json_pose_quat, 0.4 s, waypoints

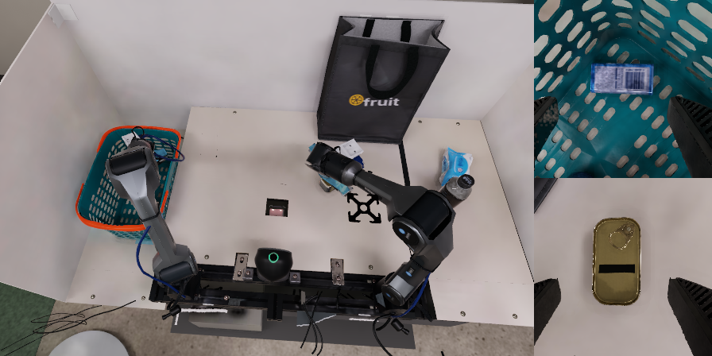R 318 -124 244, 38 -27 -88, -79 -59 -16, 92. L 392 527 86, 26 35 -90, 63 -77 -12, 94. Camera -197 44 1093, 50 3 -87, 6 -100 0
{"right": {"position": [0.318, -0.124, 0.244], "rotation": [0.030, 0.860, -0.450, 0.240], "gripper": 0.092}, "left": {"position": [0.392, 0.527, 0.086], "rotation": [0.127, -0.922, -0.315, -0.186], "gripper": 0.094}}

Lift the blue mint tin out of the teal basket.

{"right": {"position": [0.340, -0.146, 0.168], "rotation": [0.076, 0.863, -0.456, 0.201], "gripper": 0.093}, "left": {"position": [0.410, 0.543, 0.020], "rotation": [0.132, -0.923, -0.294, -0.212]}}
